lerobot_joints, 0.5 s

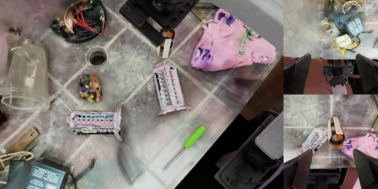R joints -3 98 88 -64 0 -9, 340 -255 147, 27 -1 -96, 9 -100 3, 77. L joints 11 84 111 -88 6 10, 271 267 309, 49 -1 -87, -1 -100 1, 87. Camera 151 8 743, 19 -20 -96, -71 -71 0
{"right_j1.pos": -3.3, "right_j2.pos": 98.4, "right_j3.pos": 88.1, "right_j4.pos": -64.3, "right_j5.pos": -0.4, "right_j6.pos": -8.9, "right_grip.pos": 89, "left_j1.pos": 10.7, "left_j2.pos": 84.2, "left_j3.pos": 110.8, "left_j4.pos": -87.7, "left_j5.pos": 6.1, "left_j6.pos": 9.6, "left_grip.pos": 100}

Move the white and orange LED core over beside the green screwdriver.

{"right_j1.pos": -6.3, "right_j2.pos": 96.6, "right_j3.pos": 85.3, "right_j4.pos": -60.4, "right_j5.pos": -3.8, "right_j6.pos": -12.1, "right_grip.pos": 88, "left_j1.pos": 10.7, "left_j2.pos": 84.2, "left_j3.pos": 110.8, "left_j4.pos": -87.7, "left_j5.pos": 6.1, "left_j6.pos": 9.6, "left_grip.pos": 100}
